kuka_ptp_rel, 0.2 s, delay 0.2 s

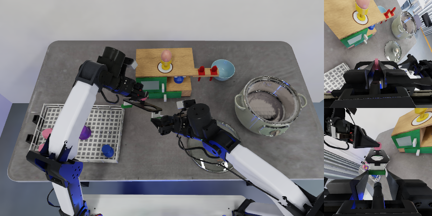R joints 42 78 64 -12 -16 36, 295 15 251, 44 77 -46, 44 -64 -64, 46. L joints -22 111 126 -78 26 3, 383 70 264, 18 -55 -82, -54 -75 38, 9. Camera -4 8 915, 46 -1 -89, 0 -100 1

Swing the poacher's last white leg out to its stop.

R: GRIP(0.2)
L: PTP_REL {A1 0.01, A2 -0.28, A3 -0.75, A4 0.73, A5 0.11, A6 0.10}
L: GRIP(0.0)
